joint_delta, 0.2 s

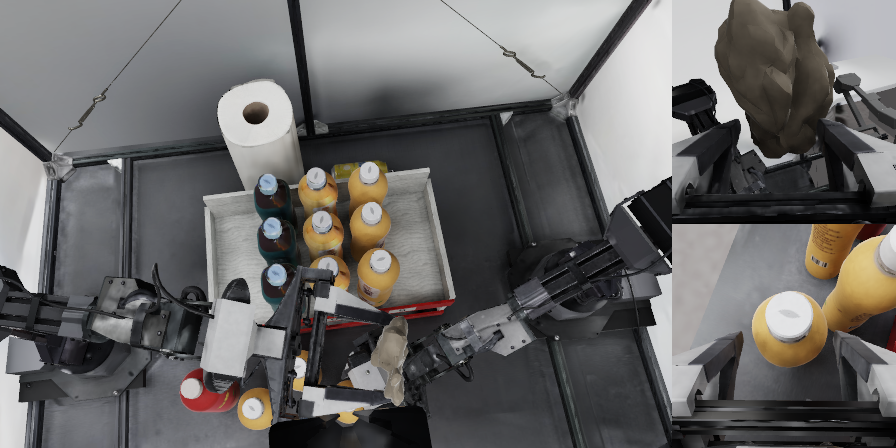R joints 21 -2 24 -3 26 3, -162 -25 189, -22 62 -75, 94 33 -1, 69. L joints -15 -4 -14 0 16 6, -140 -54 557, -26 -97 2, -96 25 -10, 57. Camera -180 -4 1062, 34 -2 -94, -12 -99 -2

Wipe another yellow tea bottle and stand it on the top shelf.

R499540520493447504501 L500500500500500500459
